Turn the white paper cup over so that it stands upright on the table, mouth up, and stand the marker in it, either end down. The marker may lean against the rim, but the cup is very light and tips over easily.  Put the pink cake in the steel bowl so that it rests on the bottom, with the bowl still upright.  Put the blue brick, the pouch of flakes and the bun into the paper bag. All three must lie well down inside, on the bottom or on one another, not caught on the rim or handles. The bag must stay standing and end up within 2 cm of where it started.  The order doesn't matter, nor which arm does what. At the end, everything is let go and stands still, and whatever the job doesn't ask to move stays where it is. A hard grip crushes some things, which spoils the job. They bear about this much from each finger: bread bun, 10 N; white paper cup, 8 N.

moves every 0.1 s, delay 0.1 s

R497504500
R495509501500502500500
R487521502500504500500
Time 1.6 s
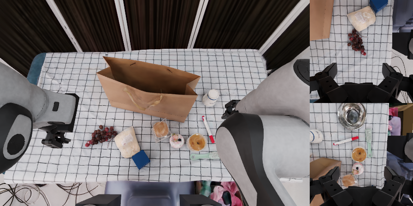C568 R558636279500600497500497400085e558550162 L433633281500600502499502400085e432550161

R480534503500506500500
R467554504500509500500
R458569504500511500500
R450582505499514500500
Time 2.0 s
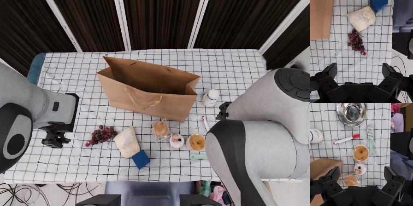C568 R550649280500600501491501400085e557548168 L433633281500600502499502400085e432550161

R447590505499515500500
R448590505498515501500
R450587505498515501500
R457575505497513502500
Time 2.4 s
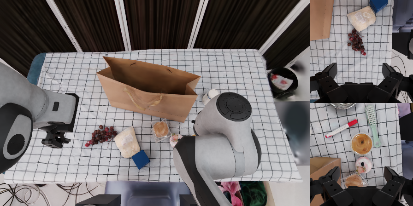C568 R538670281501600502479503402085e555544181 L433633281500600502499502400085e432550161

R463564505497512502500
R472547504497509502500
R479533504498507502500
R487519505498504501500
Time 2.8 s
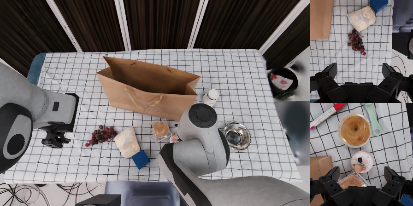C568 R529685281501600501471501404085e552542199 L433633281500600502499502400085e432550161

R492510504499503501500
R495505503
R497503503
R497504502
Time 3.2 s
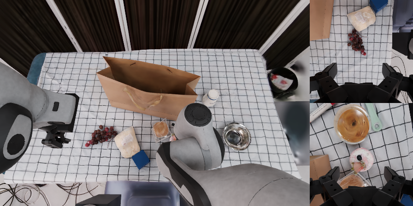C568 R528687282500600500469500405085e551542204 L433633281500600502499502400085e432550161

R497504501
R497504501
R498504501
R499504501
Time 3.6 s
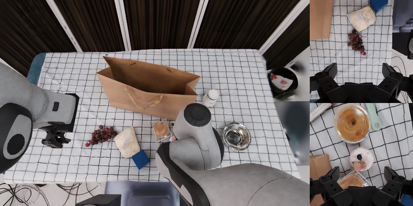C568 R527687282500600500468500405085e551543204 L433633281500600502499502400085e432550161

R500503501
hold
hold
hold
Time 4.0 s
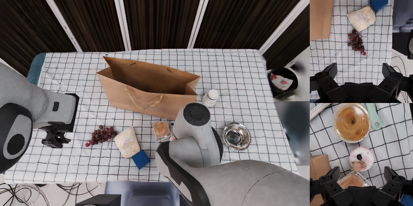C568 R527688282500600499468499405085e551543206 L433633281500600502499502400085e432550161

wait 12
R501502499
R501506499
R501520500
R501533499
R501544498
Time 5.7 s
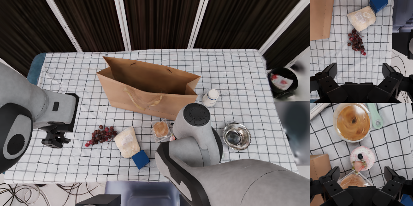C568 R527690283500600501468501405085e551543209 L433633281500600502499502400085e432550161

R500552497
R498547498
R498540499
R499528502
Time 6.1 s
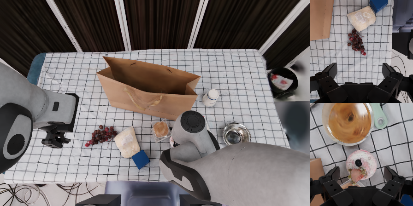C568 R527702281500600501469501405085e551546221 L433633281500600502499502400085e432550161

R500518504
R500510505
R499506504
R499505503
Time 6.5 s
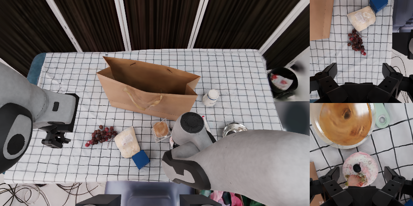C568 R527705282499600500468500405085e551548227 L433633281500600502499502400085e432550161

R499505502
R500505502500500499466
R499505502500500499466
R499505501500500500467
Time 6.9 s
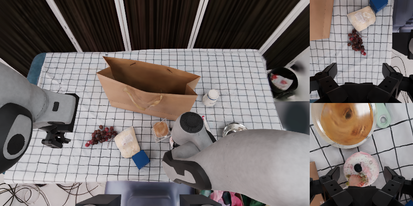C568 R527705282500600500468500405068e551548227 L433633281500600502499502400085e432550161

R499504501499500500482
R499504500499500500485
R499504500499500500485
R499504500499500500485
R499504500
R499504500
R499504500
R499504500
R499501500
R499498500
R499488500
R499478500
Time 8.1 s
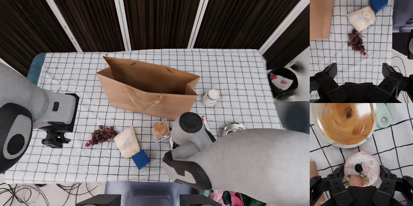C568 R527705282500600501468501405066e550548227 L433633281500600502499502400085e432550161

R500460500
R502442499
R509424498
R514413497
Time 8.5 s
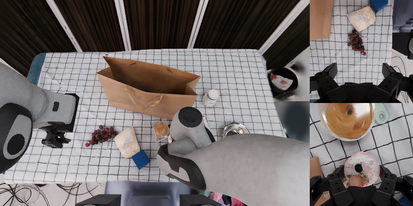C568 R526694285500600498467498406066e551545214 L433633281500600502499502400085e432550161

R526416494
R534423492
R550441492
R561457492
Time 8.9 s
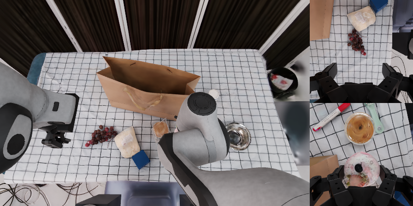C568 R533674286502600500467500405066e553542196 L433633281500600502499502400085e432550161

R574476492
R582488492
R588495492
R590497492
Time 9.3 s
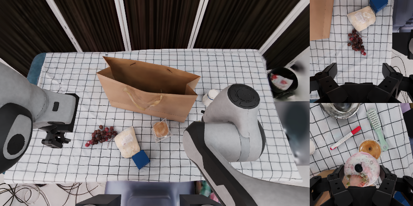C568 R556669288500600500466500406066e555543188 L433633281500600502499502400085e432550161

R587498494
R584500496
R573510500
R564521504499497501490
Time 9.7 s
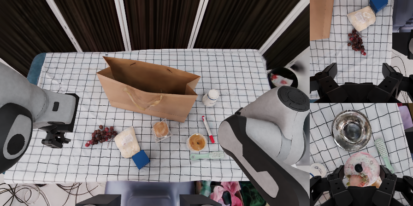C568 R583669286500600501466501406066e558542191 L433633281500600502499502400085e432550161

R549533505499497501490
R539541505498497500490
R524544503498497500490
R514543502498496500490
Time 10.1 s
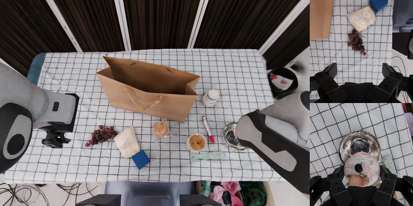C568 R596679288500600501465501406066e562543202 L433633281500600502499502400085e432550161

R506532502499496500490
R503522502500497501490
R501509502
R500501502501498501490
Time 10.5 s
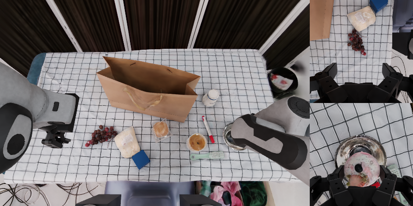C568 R598689288501600499466499406066e565544213 L433633281500600502499502400085e432550161

R499496502501498502490
R499495501501498502490
R498495500501498502490
R498496500501498502490
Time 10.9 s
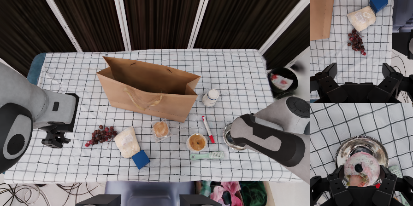C568 R598689288501600499467499406066e565544215 L433633281500600502499502400085e432550161

R498496499
R498496499
R498496499
R499496499
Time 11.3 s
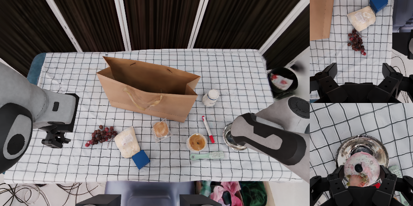C568 R598689288500600500468500405066e565544214 L433633281500600502499502400085e432550161

R498496499
R498496499
R498497498
R498498498
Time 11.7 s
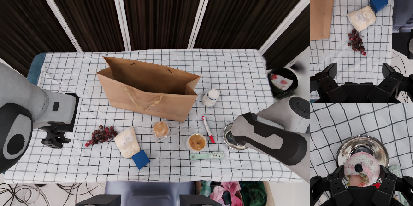C568 R598688288500600500468500405066e565544214 L433633281500600502499502400085e432550161

R498499498
R499500498
R499501498
R499501498
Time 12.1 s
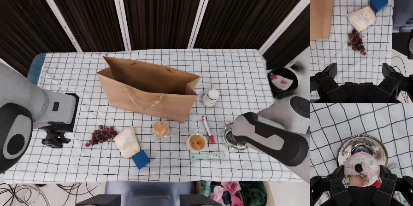C568 R598688288500600500468499405066e565544213 L433633281500600502499502400085e432550161

R499501498
hold
hold
hold
hold
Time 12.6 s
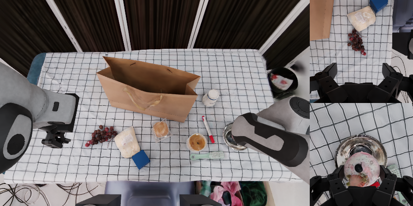C568 R598688288500600499468499405066e565544214 L433633281500600502499502400085e432550161

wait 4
R501504501
R501507501
R502518501
R503529501
R504538502
R504545502
R504544503
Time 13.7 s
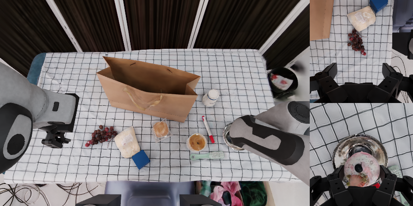C568 R598693287499600501467501406066e566545217 L433633281500600502499502400085e432550161

R504540504
R505530505
R506522507
R506514509
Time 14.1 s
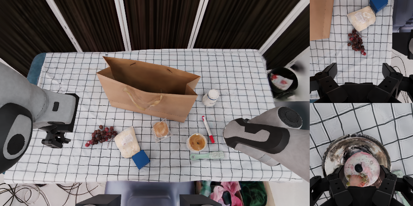C568 R597701286499600500467500406066e568547225 L433633281500600502499502400085e432550161

R506511509
R506509509500498499514
R505510508500498499512
R505510507500499499512
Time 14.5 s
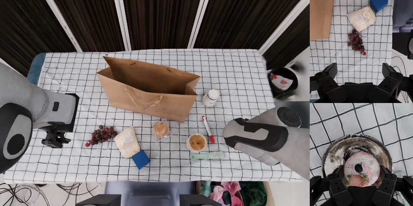C568 R597701286499600500467500406073e568548226 L433633281500600502499502400085e432550161

R505510507499499499505
R504510505
R503509504
R502507503
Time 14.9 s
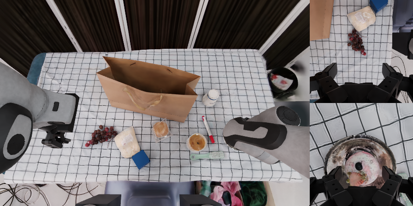C568 R598703288500600500468500405078e569549228 L433633281500600502499502400085e432550161

R501504501
hold
R499497500
R498496500
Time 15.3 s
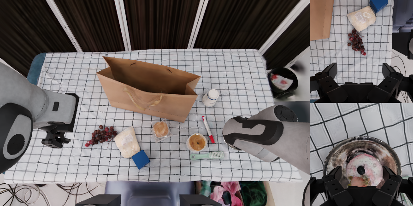C568 R599705288500600499468499405078e569550231 L433633281500600502499502400085e432550161

R498496500
R498496499
R499492499
R500489499
R500479499
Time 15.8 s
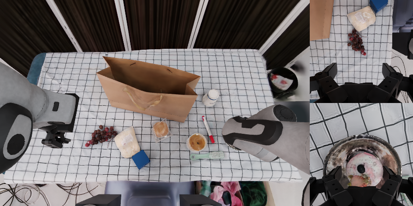C568 R599704289500600499468500405078e569549230 L433633281500600502499502400085e432550161

R500470498500500501500
R497461502501499506500
R495455507501499510500
R492455518502497518507
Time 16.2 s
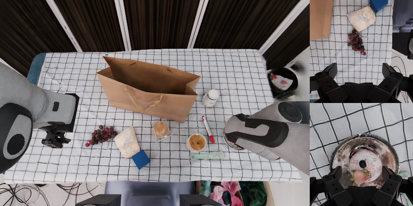C568 R598696291495600501470499405078e568547224 L433633281500600502499502400085e432550161

R490459527504496525507
R488469539505493534507
R487480548506492540500
R487490557506491545500
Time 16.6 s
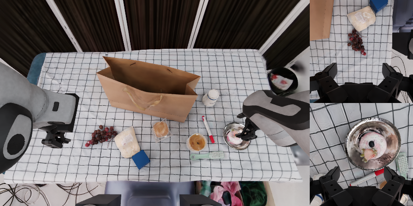C568 R592684300467594505476497403085e569548224 L433633281500600502499502400085e432550161

R489501564506490547500
R490509569505489548500
R489514571506489549500
R488514569506489547500
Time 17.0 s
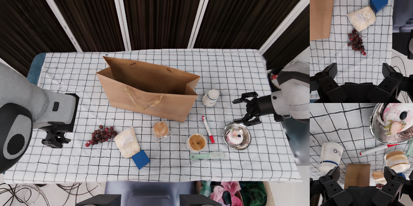C568 R587680316427568505488495401085e580559239 L433633281500600502499502400085e432550161

R489511565506490546500
R492506556506491539500
R496501548506493533500
R499498535505495524500
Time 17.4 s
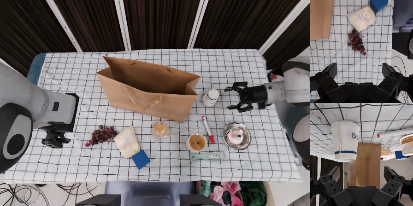C568 R582684334405531499500497400085e596583257 L433633281500600502499502400085e432550161

R502494525504496518500
R503492515502498511500
R504491509501499507500
R504490506500500504500
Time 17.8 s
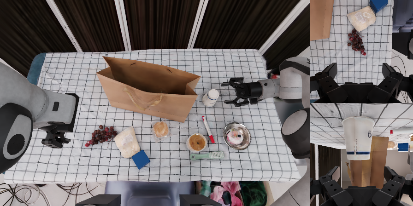C568 R581685338403522497503500400085e600593261 L433633281500600502499502400085e432550161

R504490503499501504500
R503491502499501504500
R503492501498501504500
R503494501498501503500
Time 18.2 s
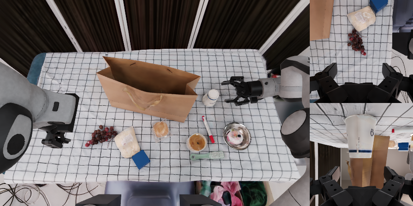C568 R582683338402521497503501400085e601594261 L433633281500600502499502400085e432550161

R502497502
R501500502
hold
R499502501
